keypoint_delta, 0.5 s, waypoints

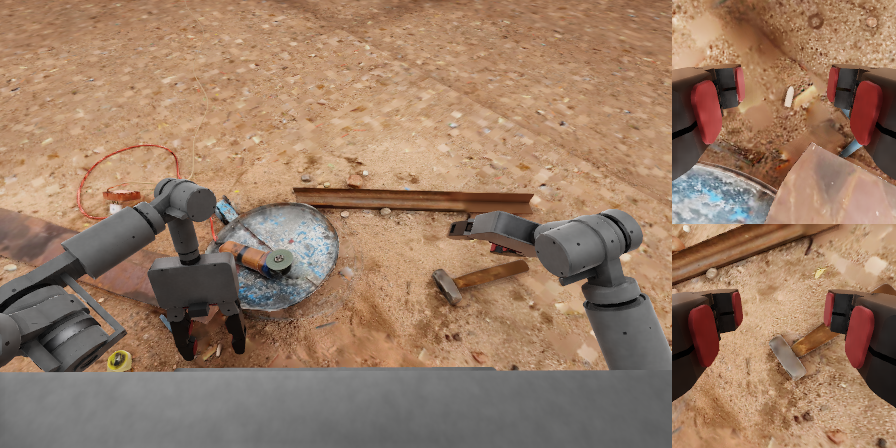R 389 745 496, 0 85 53, 94 18 -28, 106. L -320 883 240, 1 91 -42, -99 -3 -10, 106. Base. Camera 951, 0 80 59, 100 0 0

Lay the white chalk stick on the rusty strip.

R500500500 L499533503500499501500496492 B500500500
